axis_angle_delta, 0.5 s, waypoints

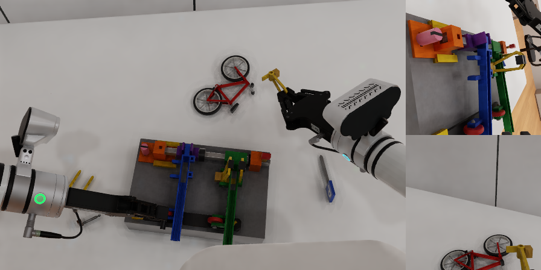R 456 -145 92, 77 42 -48, 47 -88 -1, 8. L 267 81 118, -11 -87 -49, -25 -45 86, 13. Camera 87 33 753, 42 -4 -91, -10 -100 0

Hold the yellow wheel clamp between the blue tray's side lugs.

right position: -1.0 5.2 7.4; rotation: -0.89 -0.12 0.44 32.7; gripper: 0.0
left position: 0.0 0.0 0.0; rotation: 0.31 0.95 0.02 0.1
